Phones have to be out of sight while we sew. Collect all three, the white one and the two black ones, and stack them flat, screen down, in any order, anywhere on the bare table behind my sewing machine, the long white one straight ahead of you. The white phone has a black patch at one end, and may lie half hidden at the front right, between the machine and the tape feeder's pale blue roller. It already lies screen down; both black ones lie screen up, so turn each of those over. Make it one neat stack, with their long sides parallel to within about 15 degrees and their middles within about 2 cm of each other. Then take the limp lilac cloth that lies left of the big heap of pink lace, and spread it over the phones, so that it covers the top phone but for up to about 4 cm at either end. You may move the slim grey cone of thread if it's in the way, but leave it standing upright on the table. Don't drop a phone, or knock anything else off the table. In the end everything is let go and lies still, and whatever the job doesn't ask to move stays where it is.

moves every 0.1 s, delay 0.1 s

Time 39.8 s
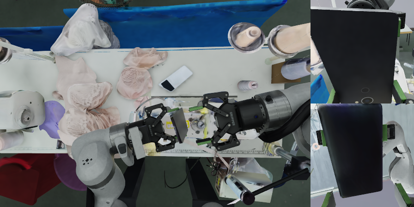C595 R518622226403510477523502403087e564572134 L515643227597504525525498403078e434565119

R531506503501500495500 L492510521494502510490
R531508501501500494500 L493510521494502509490
R534511500501501493500 L493512519494502509490
R534512500501501493500 L494510520494501510490
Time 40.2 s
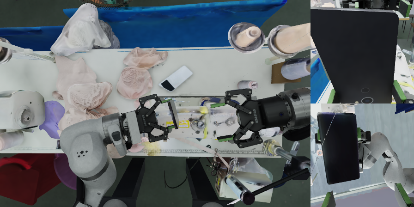C595 R531625227404518479522501402087e567574136 L510647234596519522524493403078e431567123

R520507500501500496500 L497506512497500507490
R519509499501500496500 L498507512497500507490
R525514499501500493500 L496510514495500508490
R536516499502501491500 L495510521494501510490
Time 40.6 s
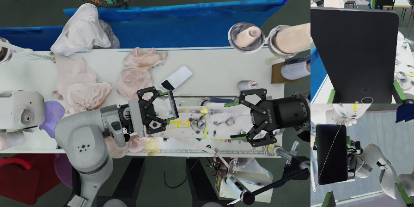C595 R542629228405526480521501402087e569575136 L509650240593531520524490404078e430568126

R522508499501500495500 L498506514496501506490
R518510498501500495500 L498508512496500507490
R524515498501501493500 L498510514496500509490
R535517498501502491500 L497511520495500511490
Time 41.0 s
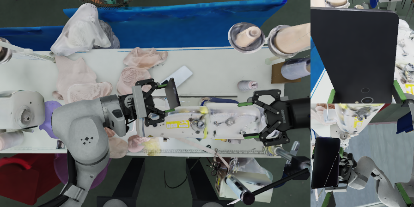C595 R552634228408535482519501402087e571576137 L507653246589543517525486404078e429570131

R522509497501501495500 L498507514496500506490
R518511499501500494500 L497509512497500506490
R524515498501501492500 L498510512496499508490
R534518497501501491500 L498512518495499511490
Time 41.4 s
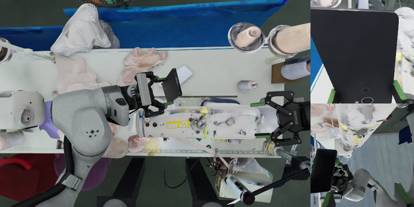C595 R563639227412544485517501402087e573576137 L505657251583553514527483405078e428573136

R522510497501501495500 L500508512497500507490
R519511498501500494500 L499509511497500507490
R524515498501501492500 L498512511496499509490
R533518495501501490500 L499514516495499511490
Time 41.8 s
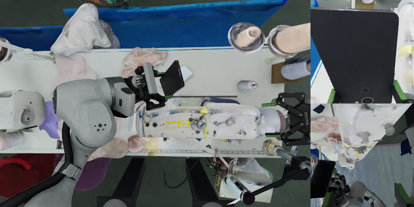C595 R573644226416553487516501401087e574577137 L504661256576563512530481406078e429576140

R521511497501501495500 L501509511497499506490
R519511498501500494500 L499510509497499506490
R525514497501501492500 L498513508496499509490
R533519494501501490500 L501516512496499512490
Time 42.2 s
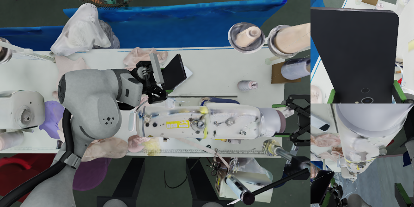C595 R584650225422562490514501401087e575577137 L504666260569572509533480408078e431579145

R519511495500501495500 L503510509497499507490
R518513496500500494500 L500510507497499506490
R524516496501501492500 L498513507497499508490
R532520494501501490500 L501518510496499511490
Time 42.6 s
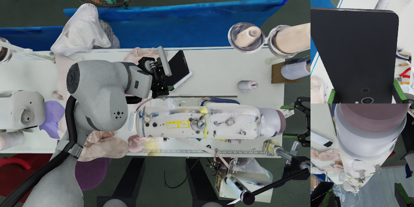C595 R594656224429569491512500401087e576577137 L503671263560580506537479409078e434583149

R519512495500500495500 L504512507497499507490
R517514496500500494500 L501510506497499507490
R523518495501501493500 L498512505497499509490
R529524492501501491500 L503518506496499512490
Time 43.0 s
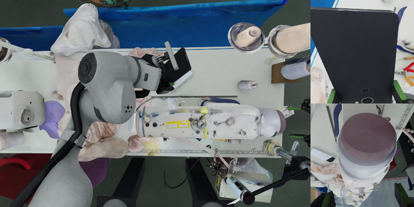C595 R603662222436576493511500401087e577577137 L503676265550587502541479411078e438587153

R517514494500500495500 L505513505498499507490
R513517495500500495500 L501512505498498507490
R516523494500500494500 L498515503497498510490
R520528491500500493500 L503519503497499512490
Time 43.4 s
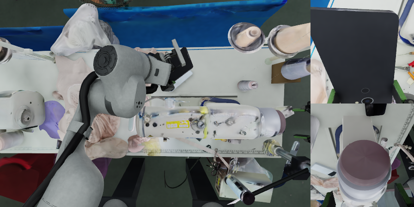C595 R612670220443582494510500401087e577578138 L504682267538592499545480413078e443592156

R513529491499499495500 L507521503497498512490
R509530492499499495500 L500521502497497512490
R507528492499499496500 L499517502497498511490
R504529492500499496500 L503517500498498510490
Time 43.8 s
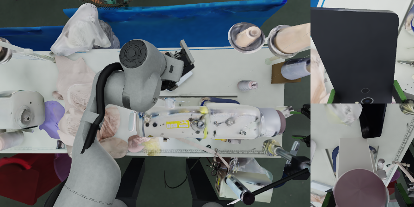C595 R617682217449586493511498401087e577579139 L505691267522597495551484415078e449599160

R501530491499499497500 L502519498497498511490
R500533490499499497500 L502520497497498511490
R499534490499499497500 L502520497498499511490
R497532491 L501520496498499512490
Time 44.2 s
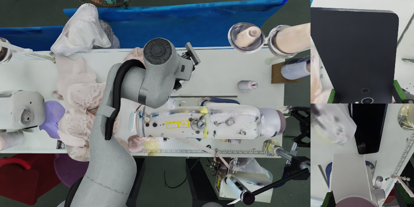C595 R618695213453588491512496401087e576580142 L505699265508599491555488418078e456606162

R494533491499499498500 L501521494498498512490
R493533492 L502523494498498511490
R493529493500499498500 L500522494498498510490
R493523493 L499518495498499508490
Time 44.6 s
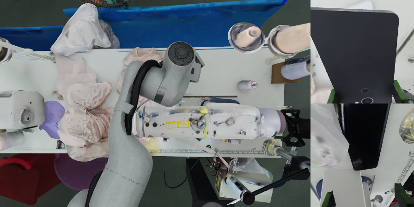C595 R615708210455589489513495401087e576582145 L505709262492599487559494419078e462614164

R495518494500499498500 L500513497499499506490
R497511498 L501508498500500504490
R497510499 L500507498500500503490
R497509497 L500508498500500503490
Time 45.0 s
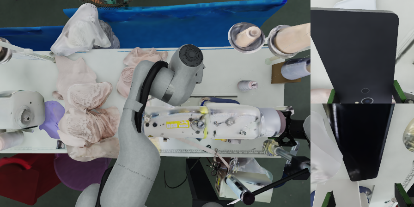C595 R614715208457590489514494401087e575584146 L505714260484598485560497420078e466620165

R498510496 L500509499
R498509498500500499500 L501508500500500502490
R498507499 L501506500
R497507498 L500506499500500502490
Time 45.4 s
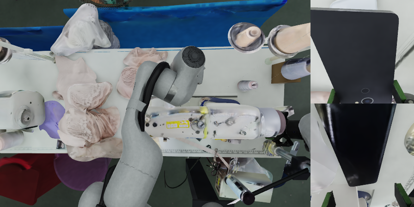C595 R613718207458590489514494401087e574584147 L505717259482597484561498421078e467623165

R497508498 L501507499
R498507499501500499500 L501506499500500502490
R499504500 L501503500
hold
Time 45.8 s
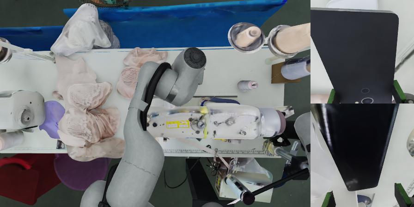C595 R612721206458590489514494401087e574585148 L505719259480597483561499421078e467624165

hold
hold
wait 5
R499506499500500499500 L500506500
R497511498500500498500 L500512500
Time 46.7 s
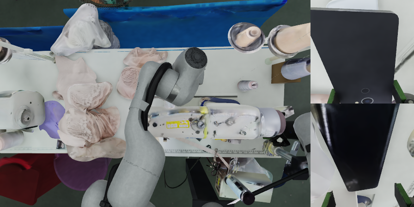C595 R612721206459590489514494401087e574585148 L505720259480597484561499421078e468625165

R496514499500500497500 L500514501
R498509501 L500508501
R499505501 L500503501
R500505500500501499500 L501504501
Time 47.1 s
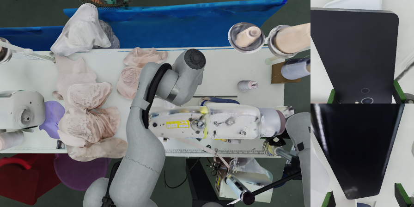C595 R611725205461592489514494401087e573585148 L505724259480597484561499421078e468628165

R499508500 L501507500
R498508501 L501507500
R498507501 L500506500
R500506501500501499500 L500505501
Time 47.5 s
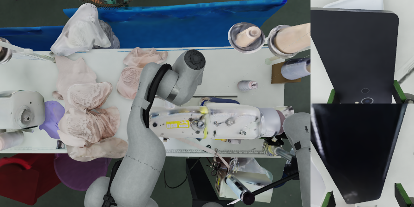C595 R610727205462592490513494401087e573586149 L505726259479596484561500421078e468629166

R500505501 L500505500
R500503501 L501502500
hold
hold
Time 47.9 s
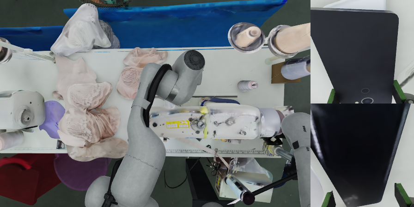C595 R610728205463592490512494401087e572586150 L505728259479597484561500421078e468630166

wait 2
R500501500500500500460
R500501500500500500460
R500500500500500500460
R500500500500500500460
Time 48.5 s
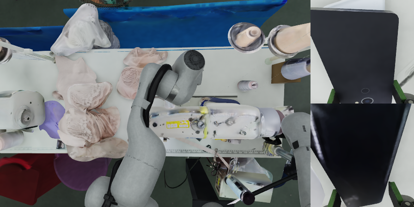C595 R610729205463592490512494401069e572586150 L505727259480597484561499421078e468629166

R500500500500500500460
R500500500500500500460
R500500500500500500460
hold
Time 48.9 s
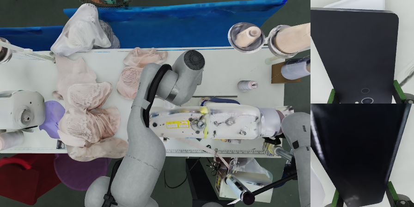C595 R610729205463592490512494401065e572586150 L505727259480597484561499421078e468629166

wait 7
L500500500500500501514
L500500500500500501510
L500500500500500500510
hold
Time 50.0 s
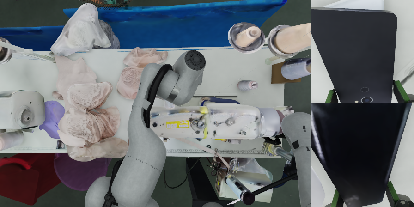C595 R610729205463592490512494401065e572586150 L505727259479596484561500421086e468629166

hold
hold
hold
hold
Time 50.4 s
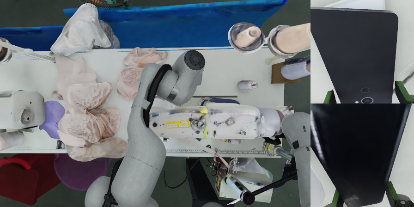C595 R610729205463592490512494401065e573586150 L505727259480597484561500421088e468629166

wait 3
R503493496
R507486493
R510479491498500501490 L500490500
R510478492495499502490 L500480500
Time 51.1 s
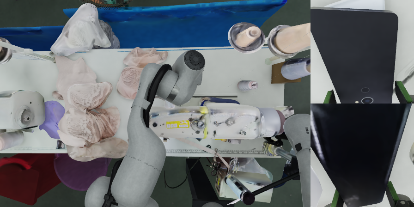C595 R612726204463592490512494401065e573585148 L505727259480597484561500421088e468628166

R510479492492499501490 L496469504500500497500
R511478491490500501490 L492467508500501493500
R512473495491499501490 L486470512501501488500
R513470502492499501490 L483472513501501486500
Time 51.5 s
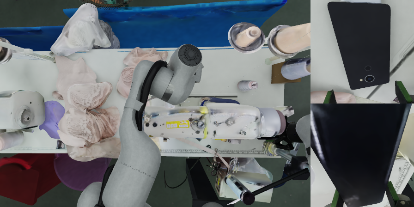C595 R616717200462590480513483402065e574584147 L503715262486598485560496420088e464621165

R512468511494498500490 L484475509501502485500
R512467514495497500490 L485475506501502485500
R514461512496498500490 L486477502502502485500
R514456506497498501490 L485476499502502485500
